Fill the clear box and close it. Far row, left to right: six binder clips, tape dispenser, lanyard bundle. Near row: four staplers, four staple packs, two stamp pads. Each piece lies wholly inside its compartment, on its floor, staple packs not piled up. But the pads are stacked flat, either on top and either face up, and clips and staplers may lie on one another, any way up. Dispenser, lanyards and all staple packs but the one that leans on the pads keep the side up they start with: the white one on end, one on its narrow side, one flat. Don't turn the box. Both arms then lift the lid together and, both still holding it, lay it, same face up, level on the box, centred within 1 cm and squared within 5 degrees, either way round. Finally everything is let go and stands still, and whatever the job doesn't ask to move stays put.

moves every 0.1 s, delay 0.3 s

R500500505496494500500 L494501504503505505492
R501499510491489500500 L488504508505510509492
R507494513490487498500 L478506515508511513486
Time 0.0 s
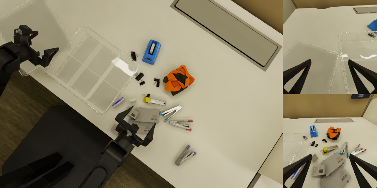C583 R505684255556537574580500439099e442680153 L413683325547562563579503438100e335679246

R507492517491485498500 L478507514508512513491
R505498517489485499500 L481511511506512513486
R506502514488485499500 L480512511506512513492
R506501515489485499500 L479512511506512514486
R507501514489486499500 L478512511506512514491
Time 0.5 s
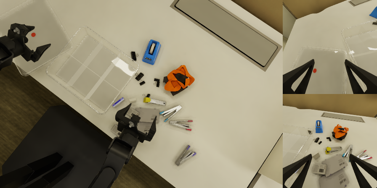C583 R504684260539552576591491460099e455677154 L406683330548562562562526426078e323674254

R507502515489486499493 L479511511506512514486
R507503515489486499493 L478512512506511514492
R507504514488486500492 L479510514507511514486
R507505513488486500500 L478510514507512514491
R508506514488486499492 L478510514507512514486
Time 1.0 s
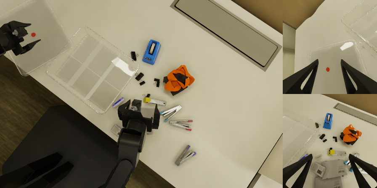C583 R504684267520565574598486485094e471672159 L399685335549564559538545419058e311666264

R509507513488486499494 L478509516508511514492
R508507512488486500490 L480508516508511513486
R509508511487487500494 L480509515507511513491
R510509512487487500490 L479510515507511514486
R509509513488487500493 L478510516508511513491
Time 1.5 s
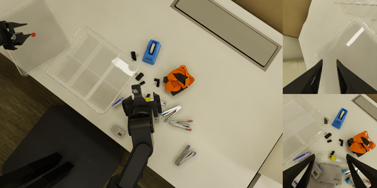C583 R503687274499580560597486519080e487662171 L389689340547567557504563423033e300653273

R509509512487488500489 L479512516508512513487
R507510512487487501493 L478514515507511514492
R503513516488487501490 L478514515507510513486
R502514516489489501494 L480513514506510512491
R502512510492493501500 L484511510504506509500
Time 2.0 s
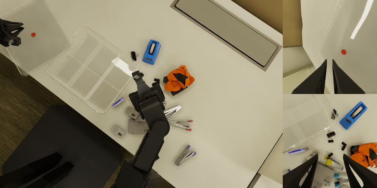C583 R505691280487591540588492546062e496652186 L380694346545569557472571436010e295643280

R504513504495498500500 L491505508502501504500
R503513501497499500500 L496502504
R501512502497499500500 L498501504
R500507505 L498501504
R500504506499499500500 L498501504
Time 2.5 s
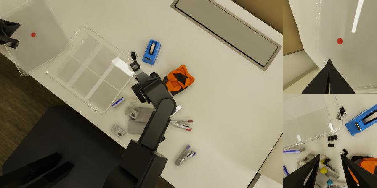C583 R505696285482594529582498557056e499644198 L375697349542571556457570443000e293637284

R501505504 L498501503
R503506503498499500500 L498500502
R502505503
R502501502
R502499501
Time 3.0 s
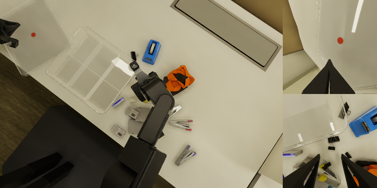C583 R504700286481595527581500558056e498644201 L375698349542571556457570443000e294637284

R502499501
R502499501
R502499501
R502499501
R502498501
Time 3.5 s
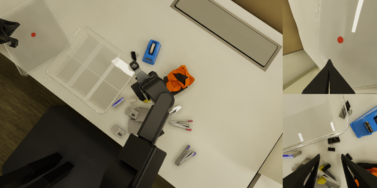C583 R504702286481595526581501558056e498643203 L375698349542571557457570443000e293637284

R501498501
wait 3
R498506503500499499500
R497510506
R495509505
R497508503
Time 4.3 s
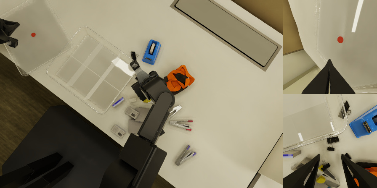C583 R505701287482595526581500559056e498642203 L375698350542571557457570443000e293637284

R500508501
R500508500
R499506501
R499506501
R500506501
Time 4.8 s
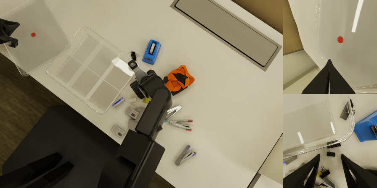C583 R503706289482595525580500560056e497642206 L375698350542571557457570443000e293637284

R500506500
R501504499
R500502499
R500502499
R500502499
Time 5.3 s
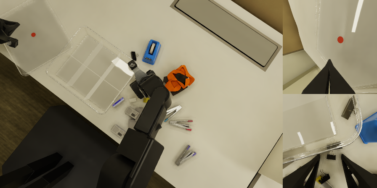C583 R502708289481595525580500560056e497641208 L375698350542571557457570443000e293637284

R500502499
R500502499
R500502499
hold
R500502499
R500502499
R500502499
R500502499
hold
R500502499499500500460
R500502499499500500460
R501502499500500500470
R500499499501500501490
R501499496499500500490
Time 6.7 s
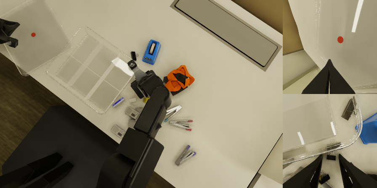C583 R502708289482595525580500560032e497641208 L375698350542571557457570443000e293637284

R499499497500500501490
R499488499
R499477500
R498461504504499501490
R499452502504499501490
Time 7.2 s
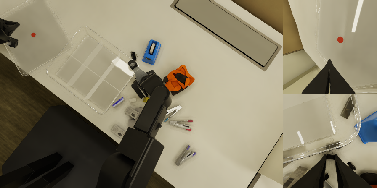C583 R503708288483596522580501559022e497641208 L375698350542571557457570443000e293637284

R492457505505499500490
R485466509505499498490
R473478513505498499490
R467483517506497499490
R462487521506496499490e494503506
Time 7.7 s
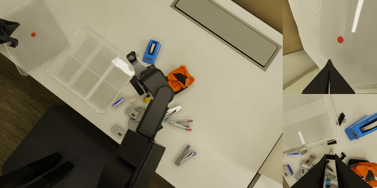C583 R502690290485596523581499559022e497642206 L375698350542571557457570443000e293637284

R462490522506497498490e495500508
R467494519504496495490
R466493522505496497490
R463493524505496498490
R465494523505496497490
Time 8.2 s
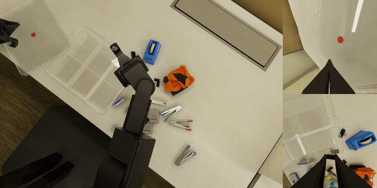C583 R489686299489595528581492558022e493644210 L375698350542571557457570443000e293637284

R467495521505496497490e490499514
R467495521505497497490e490498515
R468494520504497496490
R467490524505496497490
R466490525506496497490
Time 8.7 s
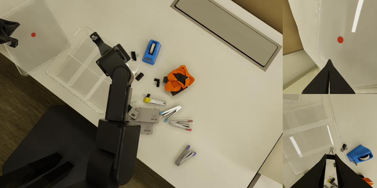C583 R476687308493595532580486559022e487645217 L375698350542571557457570443000e293637284

R469491524505498497490
R472495522503498497490
R472496522503498497490
R473496522503498497490
R472496521503498497490
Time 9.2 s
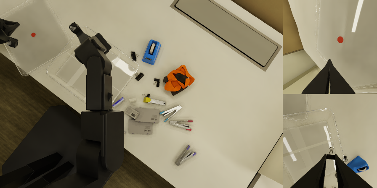C583 R461686319498593538577477560022e479645225 L375698350542571557457570443000e293637284

R477505518502499497490
R480514515502499498490e488489516
R491523507e494492509
R500525500
R503521498
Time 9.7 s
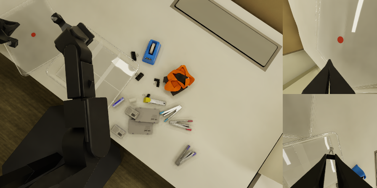C583 R446688331503590544575469559022e471642234 L375698350542571557457570443000e293637284

R501513498
R497511498
R496511499
R496512498
R497511498e500497502
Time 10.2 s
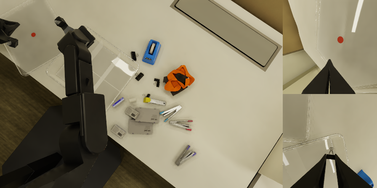C583 R447696331504590543574469559022e469640237 L375698350542571557457570443000e293637284

R497510498e501496502
R498510497
R501506499
R499504500
R498502500
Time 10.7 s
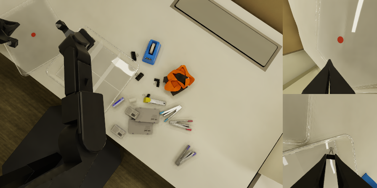C583 R446701330504590542574469560022e468640238 L375698350542571557457570443000e293637284

R496500500
R496498501
R496499501
R496498501
R497498500
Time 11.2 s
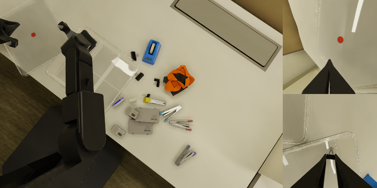C583 R447703330504591542574469559022e467640238 L375698350542571557457570443000e293637284

R498498500
R498498501
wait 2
R499499500500499500514
R499499500500499500511
R500498501501500500508
hold
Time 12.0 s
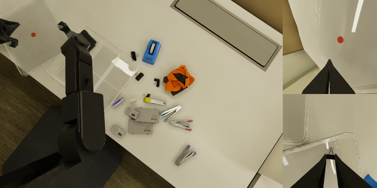C583 R447703330504591542574469560024e467640238 L375698350542571557457570443000e293637284

hold
hold
R500493500
R500486500
R505477498500500501500
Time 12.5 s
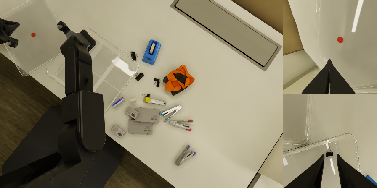C583 R446703331503590543574469560032e467640238 L375698350542571557457570443000e293637284

R512471495501500502500
R523469493502500503500
R528470489502499504500
R531476486502500504500
R532481485502500504500
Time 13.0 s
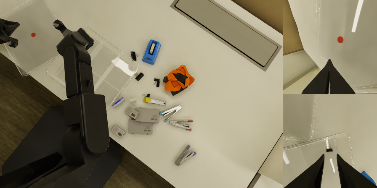C583 R446695328501591541573471562032e471640235 L375698350542571557457570443000e293637284

R532488483502499505506e528496478
R533492481501499505506e527496477
R538495480500499503507
R535496481501499504505
R534495482501500505507
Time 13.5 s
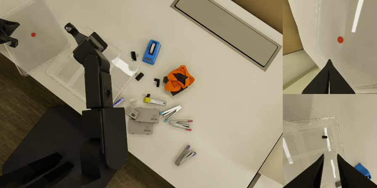C583 R461687319491590542573477564037e485639225 L375698350542571557457570443000e293637284

R535496481501500505505
R536497481501500505506
R537497481501500504500
R538497481500501504506
R539498480499501505505
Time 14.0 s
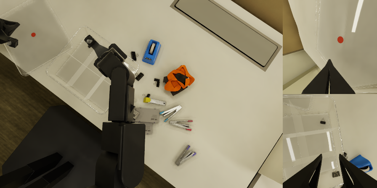C583 R473687310482589541572483568045e495638215 L375698350542571557457570443000e293637284

R541500480499501505507
R543500479499502505505
R543500479499503504506
R542500479499503504500
R541504480499502504507
